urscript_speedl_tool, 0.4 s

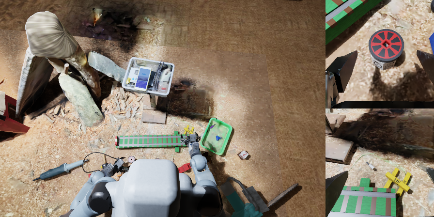R 190 1349 385, -9 59 80, 99 0 11, 101. L -266 1486 198, 51 72 47, 71 -4 -71, 78. Camera 1568, 0 92 40, 100 0 0

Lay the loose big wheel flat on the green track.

speedl(in_tool([0.000, 0.000, 0.000, 0.00, 0.00, 0.00]), a=5) # right
rq_move(0) # right
speedl(in_tool([0.000, 0.001, 0.035, 0.00, 0.00, -0.01]), a=5) # left
rq_move(59) # left
